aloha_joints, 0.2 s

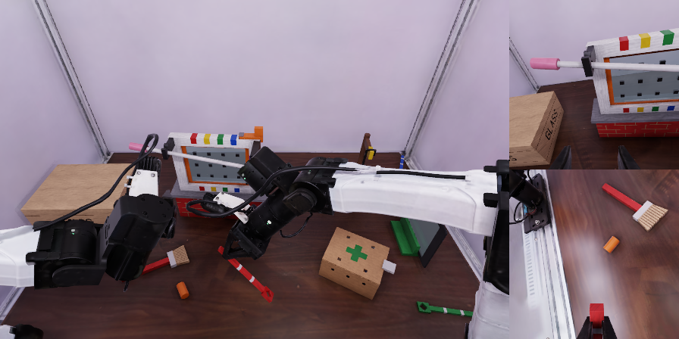R joints 60 106 88 -38 -25 -1, 179 42 173, -9 66 -75, 91 -25 -33, 9. L joints -68 70 47 -11 -67 -21, 257 188 253, 97 6 -21, 2 -98 -18, 38. Camera -158 -20 663, 77 2 -64, 2 -100 -1
[-1.179, 1.226, 0.822, -0.186, -1.176, -0.371, 0.40, 1.040, 1.850, 1.544, -0.666, -0.432, -0.018, 0.10]

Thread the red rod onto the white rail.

[-1.219, 1.190, 0.810, -0.214, -1.156, -0.155, 0.41, 1.040, 1.850, 1.544, -0.666, -0.432, -0.018, 0.00]
